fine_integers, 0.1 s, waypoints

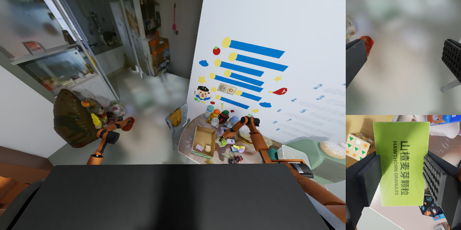R 440 -483 184, -1 6 -100, 18 -98 -6, 37. L 562 398 361, 76 1 -65, 0 -100 -2, 73. Base. Camera 58 -1 1059, 62 -1 -78, -1 -100 0
43993,-48342,18401,-30663,-2733,97,3667,56170,39773,36145,-28362,109,-13077,7260,0,0,0

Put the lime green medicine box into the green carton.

46959,-44759,17983,-30573,-4289,121,3069,56221,39718,36166,-28365,70,-13107,7260,-1,0,2
